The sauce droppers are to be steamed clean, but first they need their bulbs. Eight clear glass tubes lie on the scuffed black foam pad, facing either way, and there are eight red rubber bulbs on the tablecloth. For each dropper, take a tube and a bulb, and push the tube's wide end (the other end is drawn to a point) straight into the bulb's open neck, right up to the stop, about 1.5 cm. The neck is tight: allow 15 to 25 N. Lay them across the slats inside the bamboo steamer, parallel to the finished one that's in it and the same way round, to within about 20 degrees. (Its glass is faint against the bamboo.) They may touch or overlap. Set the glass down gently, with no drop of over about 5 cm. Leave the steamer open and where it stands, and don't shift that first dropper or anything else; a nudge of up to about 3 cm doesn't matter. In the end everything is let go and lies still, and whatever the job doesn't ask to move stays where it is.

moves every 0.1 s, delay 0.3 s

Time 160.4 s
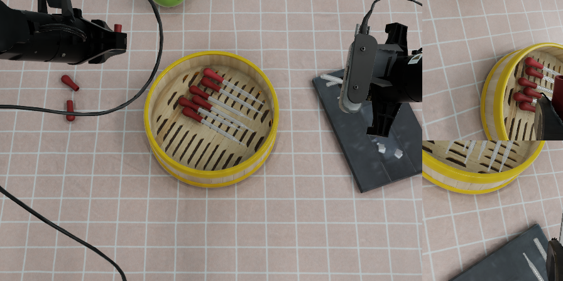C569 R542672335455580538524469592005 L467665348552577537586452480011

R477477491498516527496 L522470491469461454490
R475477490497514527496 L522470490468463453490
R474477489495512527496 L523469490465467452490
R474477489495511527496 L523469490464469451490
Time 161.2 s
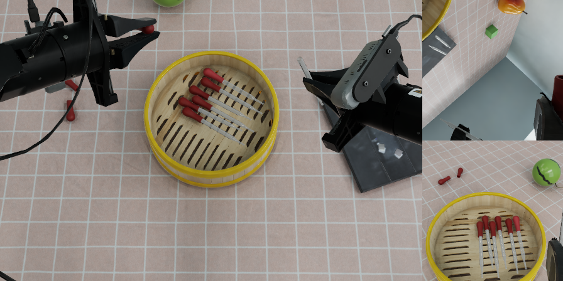C569 R526654328431547555562498579005 L480642342573542555484433572011

R472476489496498515496 L532458483461491453490
R471475489499495511496 L537454481464496456490
R474473492503494507496 L541453478479504470490
R476474496504494505496 L542453477493509482490
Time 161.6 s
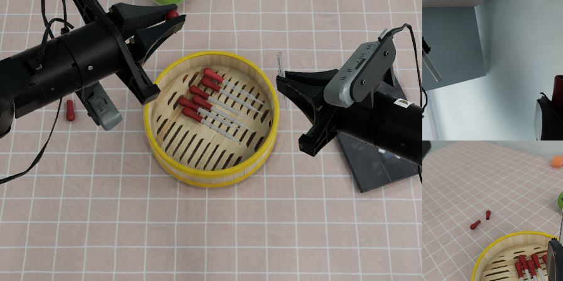C569 R517645323423533554561517577005 L489630337579523557444489582011

R484480501503496503496 L533477481499508493490
R489486504502498502496 L525501487497506499490
R494495505 L515512496496503501490
R496501504 L508511502497501501490
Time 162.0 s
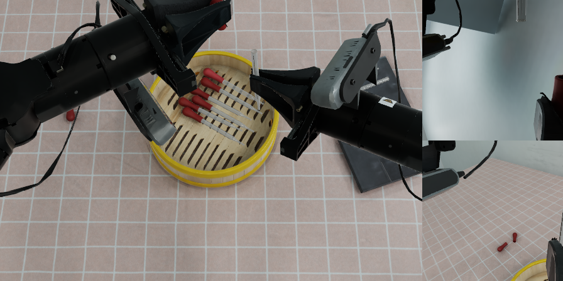C569 R509635319416524549554520582005 L503614328587507549450523584011

R497504504 L505510504
R497504504 L504509504
R497504504 L504509504
R498504504 L504509504
